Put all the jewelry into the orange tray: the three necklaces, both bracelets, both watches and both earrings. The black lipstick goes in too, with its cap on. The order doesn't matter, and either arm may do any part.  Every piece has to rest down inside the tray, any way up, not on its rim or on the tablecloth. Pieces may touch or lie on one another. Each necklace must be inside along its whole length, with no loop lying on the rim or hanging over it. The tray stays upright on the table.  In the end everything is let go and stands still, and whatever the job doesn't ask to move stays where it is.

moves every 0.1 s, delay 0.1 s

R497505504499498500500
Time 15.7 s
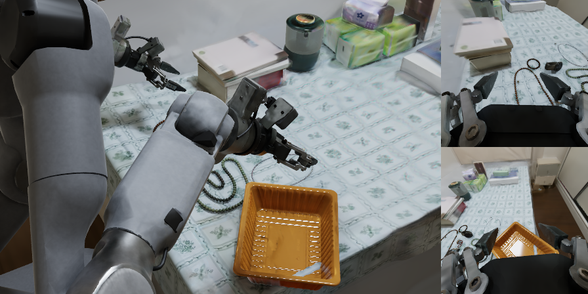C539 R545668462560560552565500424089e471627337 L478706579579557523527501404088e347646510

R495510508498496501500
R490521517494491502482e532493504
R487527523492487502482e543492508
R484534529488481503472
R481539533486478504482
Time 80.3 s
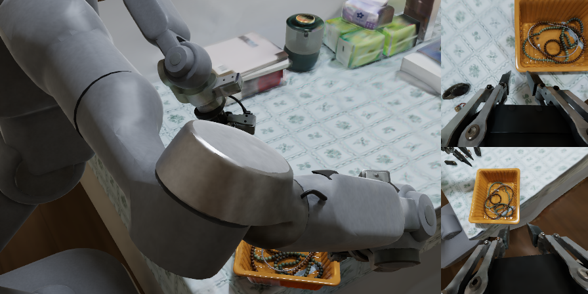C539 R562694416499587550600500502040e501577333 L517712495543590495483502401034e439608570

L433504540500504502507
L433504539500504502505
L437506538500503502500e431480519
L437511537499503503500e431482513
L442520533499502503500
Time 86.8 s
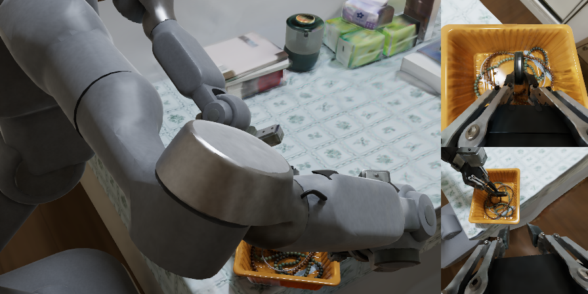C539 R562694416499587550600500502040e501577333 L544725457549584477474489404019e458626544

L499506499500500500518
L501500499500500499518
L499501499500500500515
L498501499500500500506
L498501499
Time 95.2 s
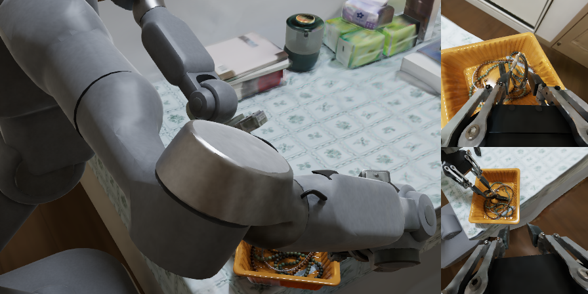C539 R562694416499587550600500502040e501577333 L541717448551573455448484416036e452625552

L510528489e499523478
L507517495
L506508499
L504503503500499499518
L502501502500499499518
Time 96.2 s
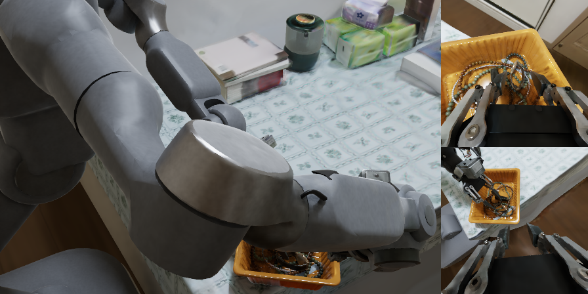C539 R562694416499587550600500502040e501577333 L543724444552573455449484416052e453632543

L500501502
hold
hold
hold
hold
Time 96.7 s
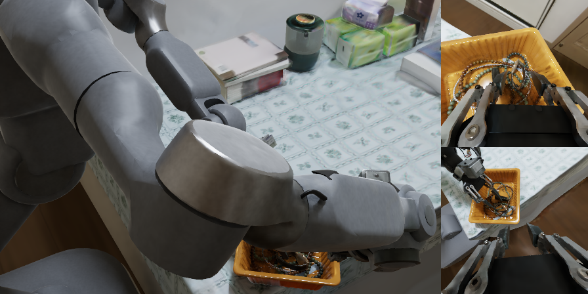C539 R562694416499587550600500502040e501577333 L543725445552573455449484416052e451632545

hold
L498496505
L495491510501499501500
L490481521501498501500
L486473526501497501500
L479473541502495502500
L474472545502494502500
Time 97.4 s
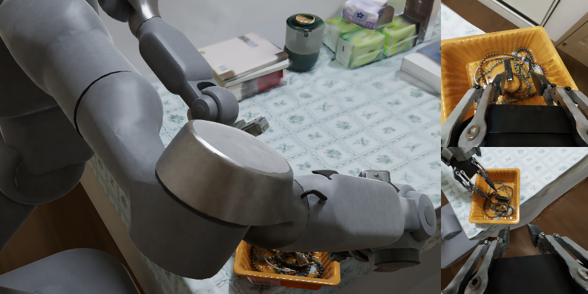C539 R562694416499587550600500502040e501577333 L537718459552576461454485412052e444628555

L471480553503493503505
L469487554504492504505
L468493558504491504506
L468495558504492504500
L468497560505491504505
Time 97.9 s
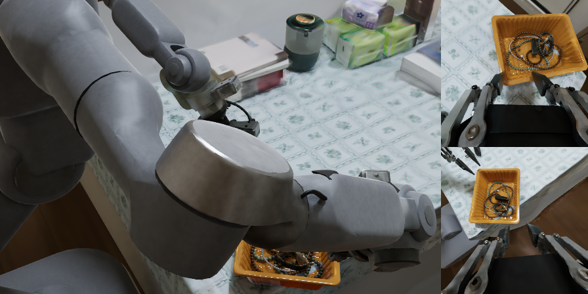C539 R562694416499587550600500502040e501577333 L523713487551582473468489406057e427620570

L469496559505491504500
L467497559504491504500
L469497561504491504500
L470502558504491504500
L472506555504492504500
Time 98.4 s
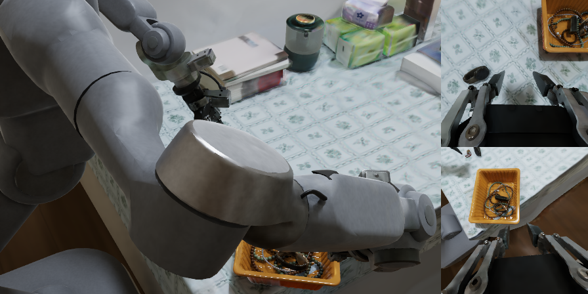C539 R562694416499587550600500502040e501577333 L505714522547588491487496401061e406610580

L473516548504493504500
L474525545504494503500
L476532535502496503500
L478533529501496504500
L485525518501498503500e502498501
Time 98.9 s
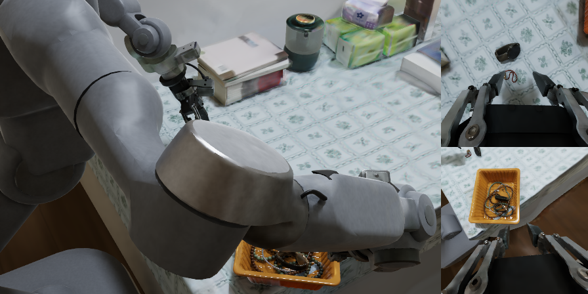C539 R562694416499587550600500502040e501577333 L495723543544590499497500400061e396606582

L488518512e503497501
L493510505
L496505501
L497503498
L497502498
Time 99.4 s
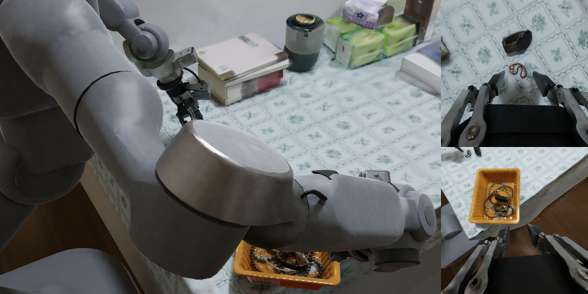C539 R562694416499587550600500502040e501577333 L493727546543590500498501400061e396605582

L497502498
L498502498
L499501498
hold
hold
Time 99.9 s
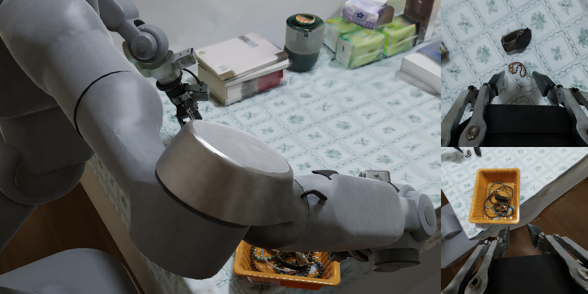C539 R562694416499587550600500502040e501577333 L492728546542591500498501400061e397606582

hold
L502505500500499500500
L503509500
L504516501500498500500
L505519503
L503515502501498501500
L501509502
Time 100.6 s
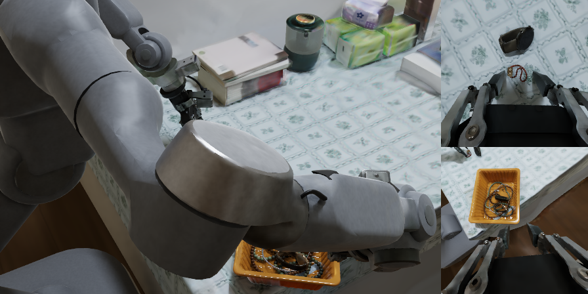C539 R562694416499587550600500502040e501577333 L495734546543590502500502400061e400609581

L500504500500500500460
L500502501500500500460
L499501502500500500460
L499501502500499501461
L498501501500499501461
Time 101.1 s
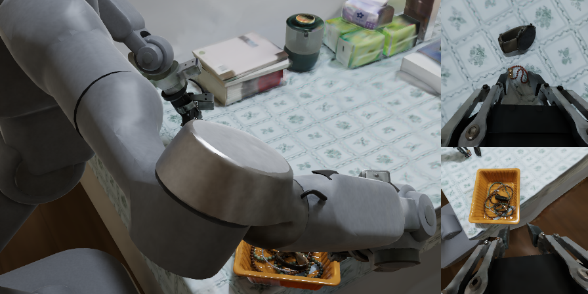C539 R562694416499587550600500502040e501577333 L495734545543590501500502400040e401610580

L499501502500500500461
L499501502
L498501502
L498501502
L498501501
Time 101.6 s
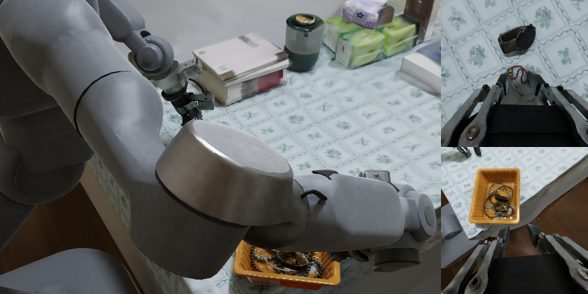C539 R562694416499587550600500502040e501577333 L495734546543590501500501400040e401610580

L499501501
hold
L499501501
L499501501
L501497496
L503493492
L509482479500502500490
L518472469
L529459456498503498490
L532454451498504498490
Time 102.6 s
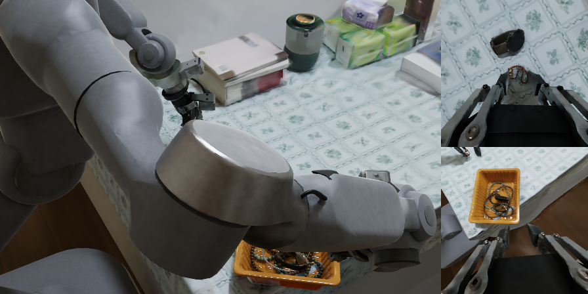C539 R562694416499587550600500502040e501577333 L496729539540592502499503400040e404610580

L535457444499506497490
L535463442499506497490
L534473438499506497490
L536480438499506497490e553507483
L535488435498507498490e559506477
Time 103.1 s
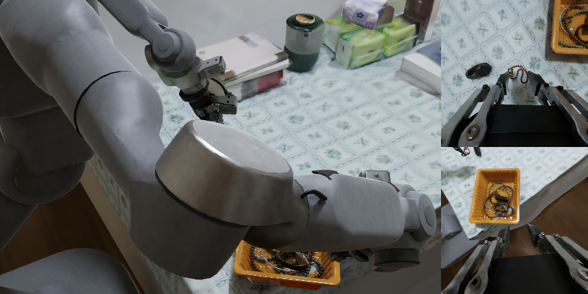C539 R562694416499587550600500502040e501577333 L512714508541591497490501400040e423615574

L534495440500507498490
L530501441501506499490
L528503440500506500490
L526511447499506500490e546503464
L525517456500505499490e540501465
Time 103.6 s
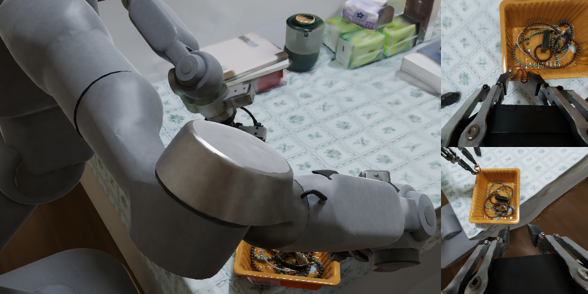C539 R562694416499587550600500502040e501577333 L527715478541591491479500402040e447621559

L519526471502504499490
L514531475
L508529485500501501490
L506523488
L506514495
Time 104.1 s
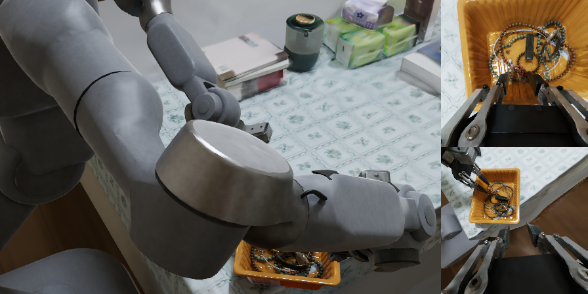C539 R562694416499587550600500502040e501577333 L533728467541591491475501403040e458624547

L502508495
L501501497500501499518e506494498
L501499497500501499518e506492500
L502497498500501499516
L502497496500501499507
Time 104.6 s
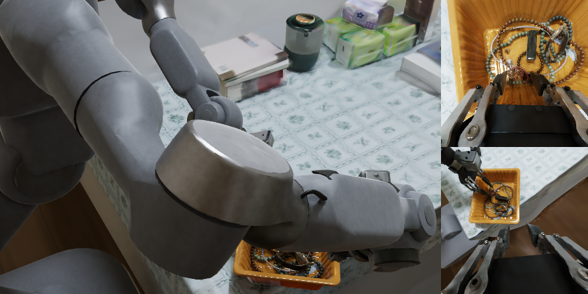C539 R562694416499587550600500502040e501577333 L533730467541591491475502403056e459624545

L501497496
L501498497
hold
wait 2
L499494503500501500500
L498489506500502500500
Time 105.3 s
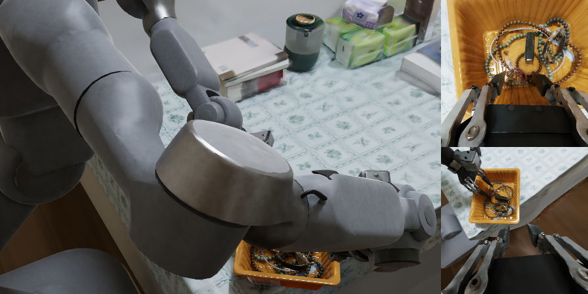C539 R562694416499587550600500502040e501577333 L534729466542591491474502403057e459623546

L497479516500505500500
L495471521499507500500
L493467535500511500500
L490467542500514500500e488448541
L488477555501517499505e484442541
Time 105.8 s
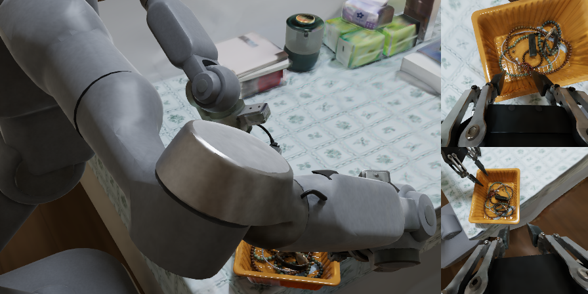C539 R562694416499587550600500502040e501577333 L530716479539591483458500409057e454609559

L485486561501520499505
L481496568501520501505
L482499569501521500500
L484501572502521500500
L484502575502520500500
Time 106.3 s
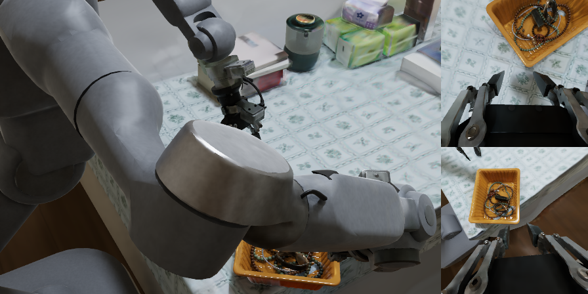C539 R562694416499587550600500502040e501577333 L520712508529590468425501434063e444587574

L486502574501519500500
L485504574502519500500
L487509569502517500500
L489514564502515500500e490513504
L491518552501511500500e493520503
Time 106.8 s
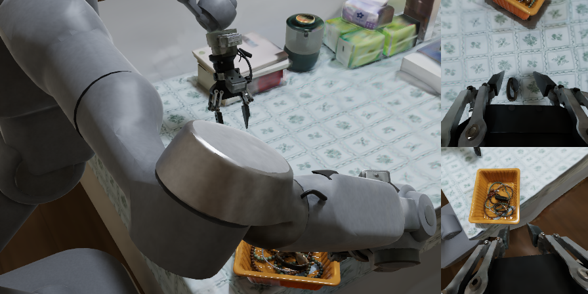C539 R562694416499587550600500502040e501577333 L512714537517590460407501463063e439580577

L496517538500506499500
L501512523500504499500
L502510514
L501506507
L501502503
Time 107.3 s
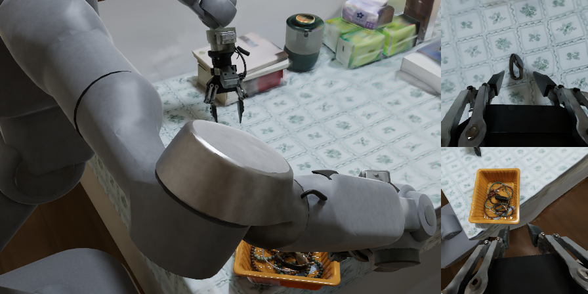C539 R562694416499587550600500502040e501577333 L509721550513590459404501472063e438587577

hold
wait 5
L503504499
L504508497
L505516493
L507520491
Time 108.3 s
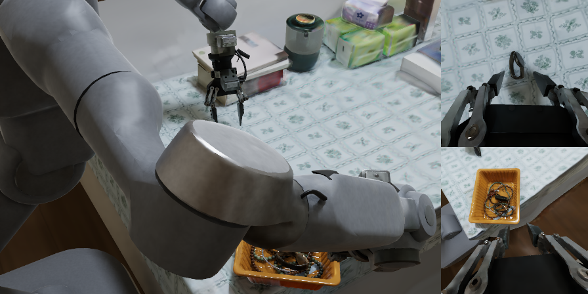C539 R562694416499587550600500502040e501577333 L510725550513590459404501472063e440590576

L506521491500499500500
L506518492
L504512495
L503506497
L503502499500499499460
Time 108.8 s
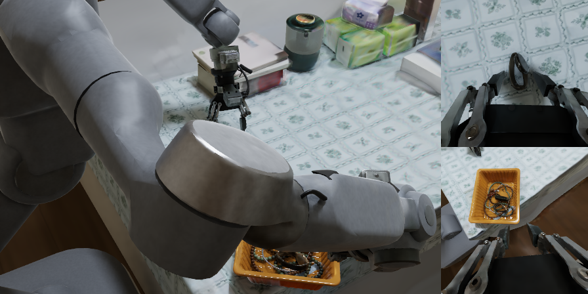C539 R562694416499587550600500502040e501577333 L511733547513591460404501471063e443595573

L503500498500499499460
L501499498500500500460
L500499498500500500462
L500499498499500500463
L501499498499500500463
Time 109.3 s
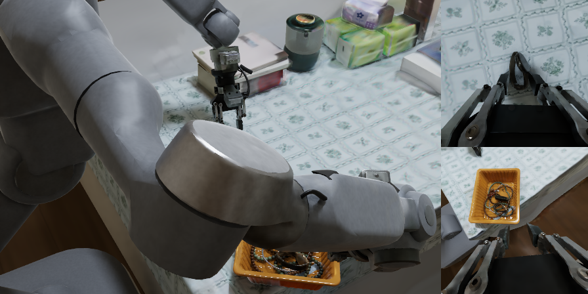C539 R562694416499587550600500502040e501577333 L512733547514591460404501471038e443596573

hold
hold
hold
hold
hold
hold
